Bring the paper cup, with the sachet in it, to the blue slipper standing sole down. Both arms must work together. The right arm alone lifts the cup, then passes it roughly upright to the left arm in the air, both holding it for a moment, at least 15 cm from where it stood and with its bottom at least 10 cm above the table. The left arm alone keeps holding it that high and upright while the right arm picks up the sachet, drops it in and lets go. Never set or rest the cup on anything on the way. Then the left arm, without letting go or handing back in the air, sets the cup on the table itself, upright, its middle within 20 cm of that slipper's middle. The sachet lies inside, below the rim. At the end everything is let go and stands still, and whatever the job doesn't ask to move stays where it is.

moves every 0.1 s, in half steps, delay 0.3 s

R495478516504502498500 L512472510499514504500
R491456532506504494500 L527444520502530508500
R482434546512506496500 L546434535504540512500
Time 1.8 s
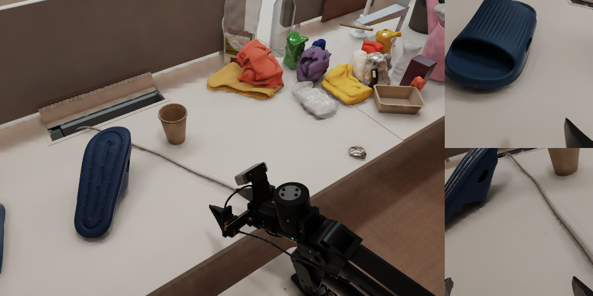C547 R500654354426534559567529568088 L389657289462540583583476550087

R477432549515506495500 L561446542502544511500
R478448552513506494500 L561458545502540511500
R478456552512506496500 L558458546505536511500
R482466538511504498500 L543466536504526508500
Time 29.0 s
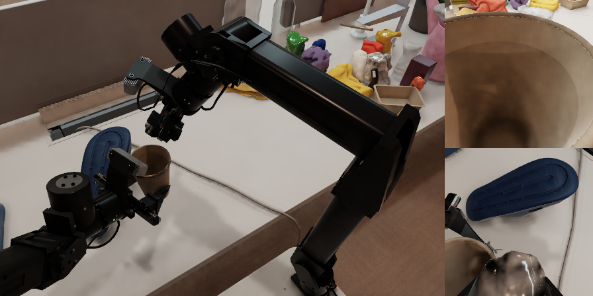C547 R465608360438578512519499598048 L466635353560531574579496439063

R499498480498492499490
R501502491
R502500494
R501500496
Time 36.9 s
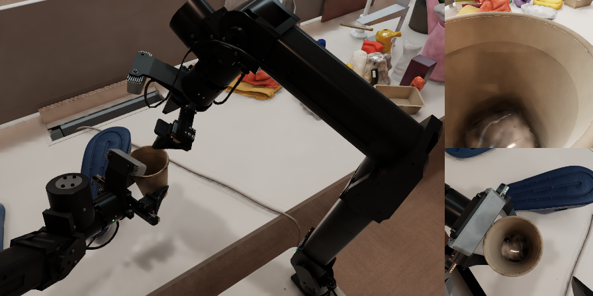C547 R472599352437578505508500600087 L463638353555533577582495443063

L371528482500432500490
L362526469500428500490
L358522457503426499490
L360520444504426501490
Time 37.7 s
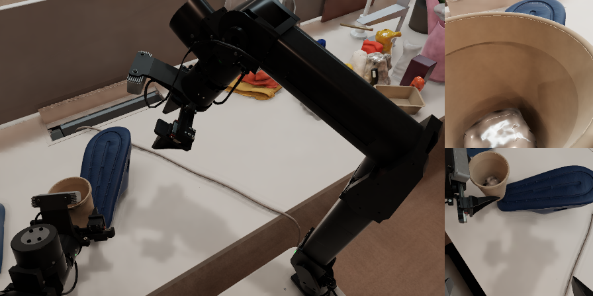C547 R472599352437578505508500600087 L421650342487536592599498515063

L435502443508460503490
L458500462506474502490
L479498481504486501490
L488498492502494501490
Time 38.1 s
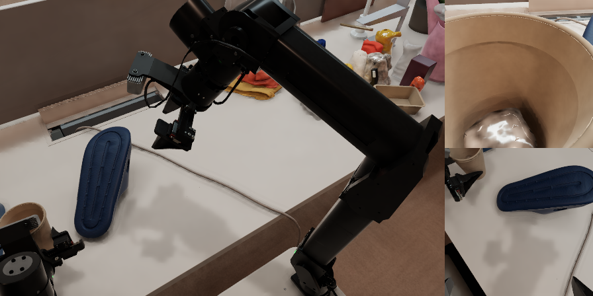C547 R472599352437578505508500600087 L402652328454532583587498549063

L492500494
L494500494
L494500494
L494500494
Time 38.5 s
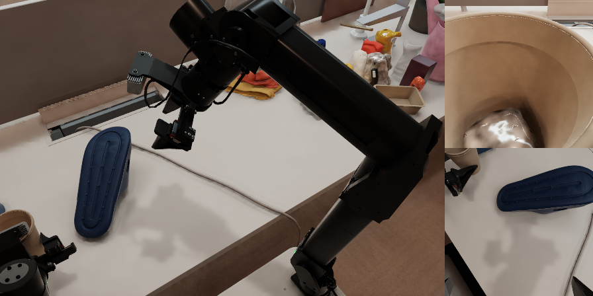C547 R472599352437578505508500600087 L400651326450530581585497553063

L494502494
L494502494
L493500496
L493500496
L494500494
L494500494
L494502494
L494502494
L496502495
L496502495
L493502496
L492502494
L493502496
L495502497
L496502495
L494502494
L493502496
L493500496
L496500495
L496502495
L493532496
L493562496
L494562494
L495536497
L496524499506496499490
L497524498
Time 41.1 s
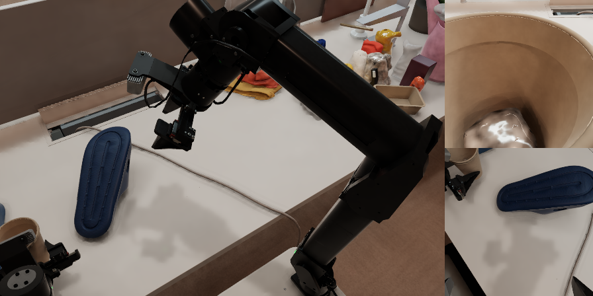C547 R472599352437578505508500600087 L400660326450532580585499553063

L495522497
L493516496
L494514494
L494508494
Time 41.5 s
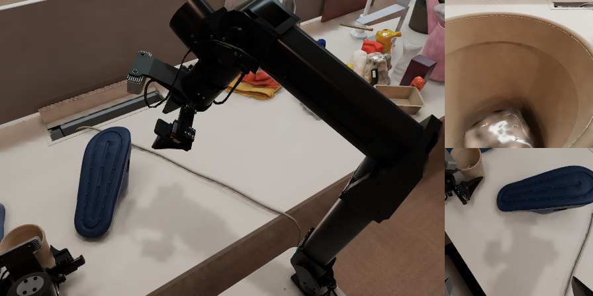C547 R472599352437578505508500600087 L400666326450531581585498553063

L496506492
L494508491497498501525
L494508491497498501525
L496506492497498501516
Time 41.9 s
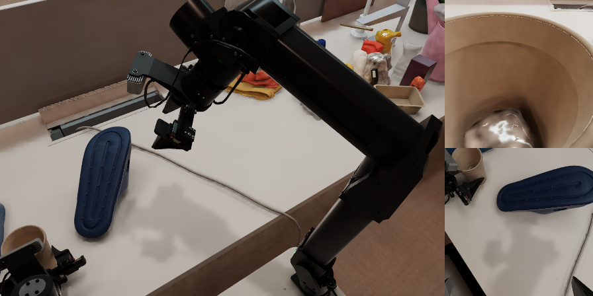C547 R472599352437578505508500600087 L400667327450529581584496554063

L497504493
L496504492
L496504492
L496504492
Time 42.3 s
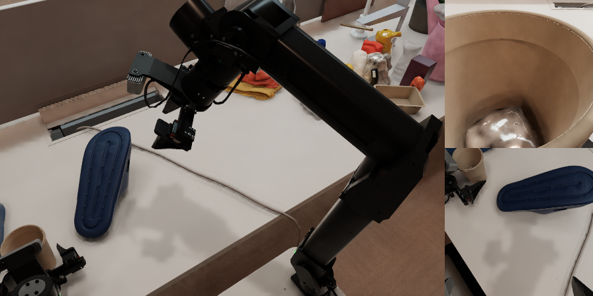C547 R472599352437578505508500600087 L400667327450530581584496554086

L510492471492498497500
L526478450489498495500
L519488457488496497500
L516484451482494495500
L522464441478496493500
L516442446478494493500
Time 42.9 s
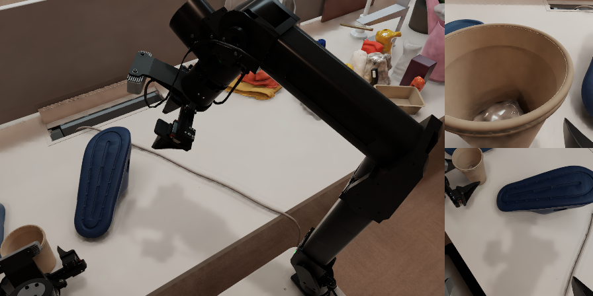C547 R472599352437578505508500600087 L404663322452533581585495552086

L505438453476494493500
L498470467479494498500
L494508477484496502500
L493520486489496505500
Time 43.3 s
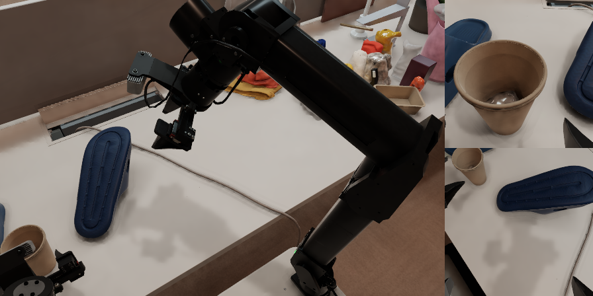C547 R472599352437578505508500600087 L409651316454541579584493553086

L493508493
L493506493
L493504493
L493504493
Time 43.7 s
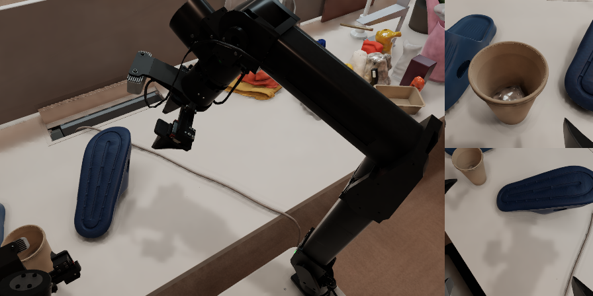C547 R472599352437578505508500600087 L409649313454546576584496554086

L493504493
L493504493
L492506494
L490504493
L492504494
L493504493
L493502493
L492502494
L490504493
L492504494
L493504493
L493504493
L492504494
L492502494
L492502494
L492504494
L492502494
L492502494
L492502494
L492502494
L492502494
L492502494
L494504494
L496504495
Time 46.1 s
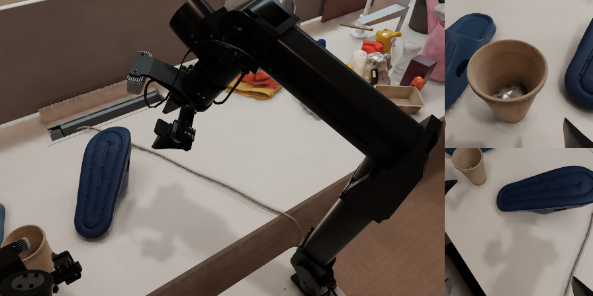C547 R472599352437578505508500600087 L409649313454546576584496554086

L498502496
L497502498
hold
hold
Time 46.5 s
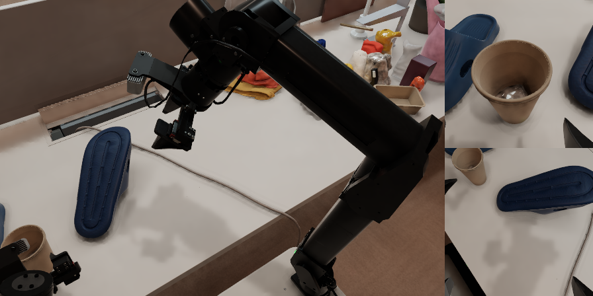C547 R472599352437578505508500600087 L408649313452546575584497555086

hold
hold
hold
hold
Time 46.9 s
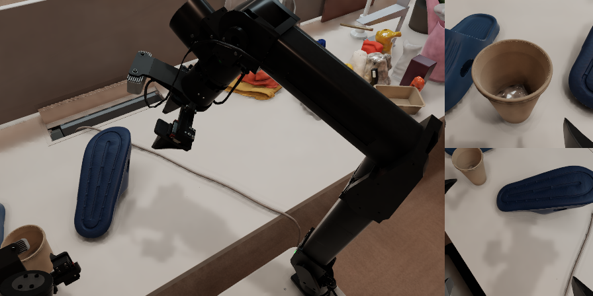C547 R472599352437578505508500600087 L408649312452546575584498555086

done
